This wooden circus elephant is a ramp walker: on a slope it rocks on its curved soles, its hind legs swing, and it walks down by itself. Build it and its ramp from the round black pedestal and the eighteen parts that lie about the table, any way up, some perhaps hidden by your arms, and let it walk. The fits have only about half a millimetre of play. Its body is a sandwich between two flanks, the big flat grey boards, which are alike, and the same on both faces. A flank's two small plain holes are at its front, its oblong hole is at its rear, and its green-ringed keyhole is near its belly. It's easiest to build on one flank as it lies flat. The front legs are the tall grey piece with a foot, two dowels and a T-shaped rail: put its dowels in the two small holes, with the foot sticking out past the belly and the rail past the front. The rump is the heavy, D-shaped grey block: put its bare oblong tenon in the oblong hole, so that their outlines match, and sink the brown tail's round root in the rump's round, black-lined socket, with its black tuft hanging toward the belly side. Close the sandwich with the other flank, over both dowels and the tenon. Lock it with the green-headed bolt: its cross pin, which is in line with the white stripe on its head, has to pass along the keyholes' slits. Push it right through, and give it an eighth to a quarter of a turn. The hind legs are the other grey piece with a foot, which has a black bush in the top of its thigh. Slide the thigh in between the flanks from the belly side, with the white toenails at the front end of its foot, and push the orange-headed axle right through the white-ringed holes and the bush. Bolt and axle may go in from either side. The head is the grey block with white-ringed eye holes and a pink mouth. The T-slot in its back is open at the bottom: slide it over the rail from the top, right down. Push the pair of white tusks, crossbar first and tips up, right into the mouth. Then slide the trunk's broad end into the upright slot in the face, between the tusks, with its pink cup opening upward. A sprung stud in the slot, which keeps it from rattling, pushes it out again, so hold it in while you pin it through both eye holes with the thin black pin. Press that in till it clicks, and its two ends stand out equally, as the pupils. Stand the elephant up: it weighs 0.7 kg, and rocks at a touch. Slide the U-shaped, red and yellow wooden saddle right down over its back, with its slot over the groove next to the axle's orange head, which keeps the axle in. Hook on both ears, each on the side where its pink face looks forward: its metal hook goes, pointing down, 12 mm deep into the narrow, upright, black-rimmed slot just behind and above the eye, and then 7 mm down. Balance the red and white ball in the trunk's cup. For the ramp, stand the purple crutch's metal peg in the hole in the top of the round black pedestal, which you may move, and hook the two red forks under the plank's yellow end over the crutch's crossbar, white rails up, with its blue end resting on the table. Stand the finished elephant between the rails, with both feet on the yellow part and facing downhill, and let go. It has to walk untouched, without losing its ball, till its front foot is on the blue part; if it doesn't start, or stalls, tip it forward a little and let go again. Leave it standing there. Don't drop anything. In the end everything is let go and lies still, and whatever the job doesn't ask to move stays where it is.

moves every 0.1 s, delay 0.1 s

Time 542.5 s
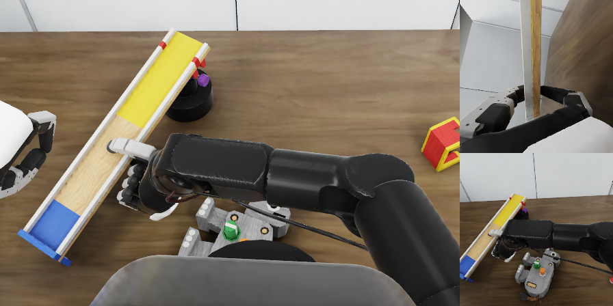C558 R441693374417502556512598514008e529651328 L433652347525587543545450574000e382670272

R499500498
R499500498
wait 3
R498501497
R497503496
R497505496
R499508497
R501509499
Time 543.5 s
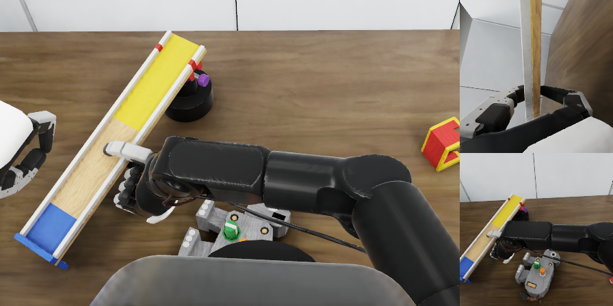C558 R440694373417502555511598514008e528651328 L433652347525587543545450574000e382670272

R502510500
R501507501
R501504500
R500502500
R501502500
